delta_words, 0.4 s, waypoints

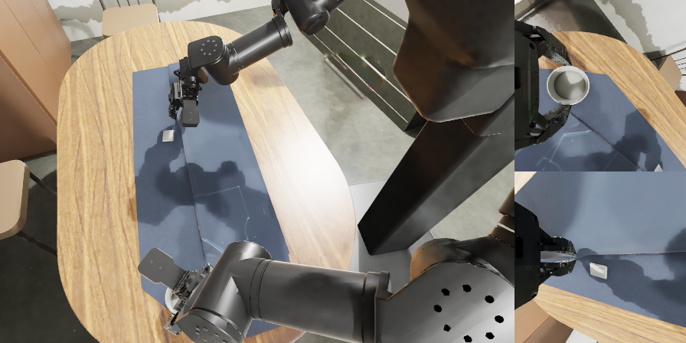R -274 722 744, -37 89 26, -92 -31 -26, 9. L -162 726 151, -37 91 20, 48 0 88, 87. Camera 749, 0 82 58, 100 -1 0

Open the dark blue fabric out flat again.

R right 0 tipaway 0 close 9 L left 1 up 1 away 2 tipaway 0 open 7
